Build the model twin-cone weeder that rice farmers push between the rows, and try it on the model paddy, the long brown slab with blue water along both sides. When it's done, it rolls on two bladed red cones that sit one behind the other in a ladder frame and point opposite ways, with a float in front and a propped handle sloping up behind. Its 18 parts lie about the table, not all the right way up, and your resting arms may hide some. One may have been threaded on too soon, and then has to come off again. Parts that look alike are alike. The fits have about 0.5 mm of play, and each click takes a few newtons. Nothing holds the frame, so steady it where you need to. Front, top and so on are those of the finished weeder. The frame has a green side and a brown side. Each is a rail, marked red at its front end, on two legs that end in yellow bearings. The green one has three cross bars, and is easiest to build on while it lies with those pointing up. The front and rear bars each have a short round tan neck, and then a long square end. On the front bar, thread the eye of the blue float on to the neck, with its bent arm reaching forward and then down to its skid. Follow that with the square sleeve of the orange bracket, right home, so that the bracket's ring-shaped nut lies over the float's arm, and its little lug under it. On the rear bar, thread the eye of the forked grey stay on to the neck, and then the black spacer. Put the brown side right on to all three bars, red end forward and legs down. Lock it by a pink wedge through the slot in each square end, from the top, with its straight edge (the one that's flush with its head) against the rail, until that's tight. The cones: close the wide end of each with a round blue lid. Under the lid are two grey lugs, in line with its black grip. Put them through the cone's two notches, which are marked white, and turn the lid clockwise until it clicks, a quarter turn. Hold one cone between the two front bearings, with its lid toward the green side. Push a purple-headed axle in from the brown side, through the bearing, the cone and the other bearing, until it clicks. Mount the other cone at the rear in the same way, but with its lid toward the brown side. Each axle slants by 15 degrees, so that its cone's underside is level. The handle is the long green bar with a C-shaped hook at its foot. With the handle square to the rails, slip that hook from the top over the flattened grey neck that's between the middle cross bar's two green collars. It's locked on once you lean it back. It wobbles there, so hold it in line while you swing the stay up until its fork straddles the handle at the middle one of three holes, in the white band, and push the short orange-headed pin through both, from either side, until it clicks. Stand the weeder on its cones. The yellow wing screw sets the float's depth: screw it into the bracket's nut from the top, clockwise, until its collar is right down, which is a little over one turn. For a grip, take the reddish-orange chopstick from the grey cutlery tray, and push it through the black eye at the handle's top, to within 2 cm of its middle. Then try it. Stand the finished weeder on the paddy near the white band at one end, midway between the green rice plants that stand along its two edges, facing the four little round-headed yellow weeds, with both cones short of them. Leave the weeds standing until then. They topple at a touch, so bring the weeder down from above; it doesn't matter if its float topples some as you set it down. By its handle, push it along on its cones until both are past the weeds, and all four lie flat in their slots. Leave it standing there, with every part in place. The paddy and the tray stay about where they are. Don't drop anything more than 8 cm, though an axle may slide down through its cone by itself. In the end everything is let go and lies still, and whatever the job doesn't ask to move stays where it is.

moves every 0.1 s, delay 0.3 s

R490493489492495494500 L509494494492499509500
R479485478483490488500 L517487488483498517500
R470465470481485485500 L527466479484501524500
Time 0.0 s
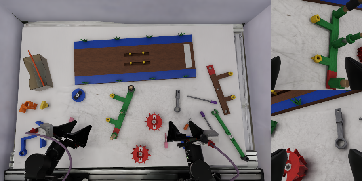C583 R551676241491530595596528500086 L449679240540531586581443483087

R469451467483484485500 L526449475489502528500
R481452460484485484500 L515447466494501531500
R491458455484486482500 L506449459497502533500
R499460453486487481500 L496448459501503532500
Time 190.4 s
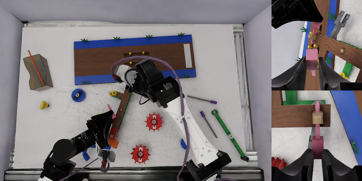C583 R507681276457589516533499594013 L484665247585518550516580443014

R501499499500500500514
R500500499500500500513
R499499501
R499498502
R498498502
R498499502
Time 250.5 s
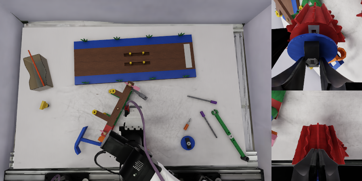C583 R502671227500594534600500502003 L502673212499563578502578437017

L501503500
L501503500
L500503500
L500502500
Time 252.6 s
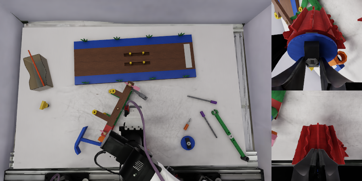C583 R502671228500594534600500502003 L502676214498563578501578437017

L502502501
R500500498 L501502500
R500500498 L501502500
R500500498 L501502500
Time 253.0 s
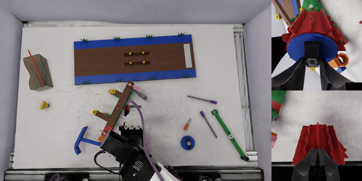C583 R502671228500594535600499502003 L502676215498562578500578438017

R500500498 L501502500
L501502500
hold
hold
hold
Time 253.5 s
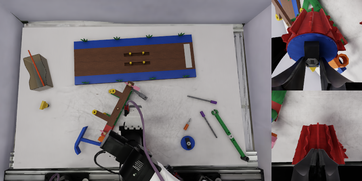C583 R502671228500594535600499502003 L502677215498562578500578438017

L502500498499512514490
L503499499500525530490
L503499498500533540490
R499500498 L504499497500537544490
R499500497 L505500496500537545490
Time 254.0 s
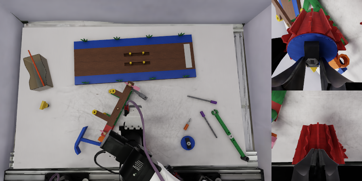C583 R502671229500594535600499502002 L502677216498562578491578438017

R500500497 L505499496500537544490
R500500497 L506500495500537544490
R500500497 L506500495499537544490
R500500497 L506500495499535541490
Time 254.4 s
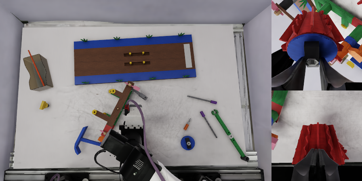C583 R502671229499594535600500502003 L501677216498561579448567447017

R500500497 L506501495499533539490
R500500497 L505501494499529534490
R500500497 L505501494498526531490
R500500497 L504501494498522526490
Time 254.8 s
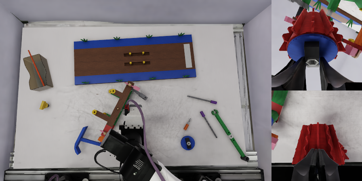C583 R502671229499594535600500502003 L500677216498561579410534472017

R500500497 L504501494498519522490
R500500497 L504501494498517519490
R500500497 L504501494498516518490
R499500498 L503501495498513516490
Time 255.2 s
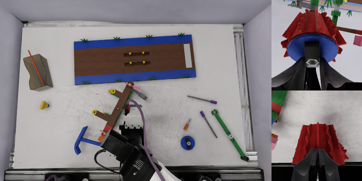C583 R502671229500594535600500502003 L500677216498561580401511490017

R499500498 L502501496498511514490
R499500498 L501501496498508510490
R498500498 L501501496498507508490
R498500498 L500500500500500500490
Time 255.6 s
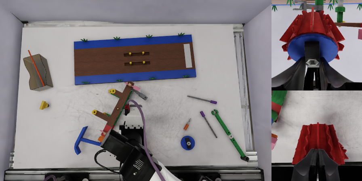C583 R502671229500594535600499502002 L501677216499561580400499499017

R498500498
R499500498
R498500498
R498485513507485514498 L500500500500500501514
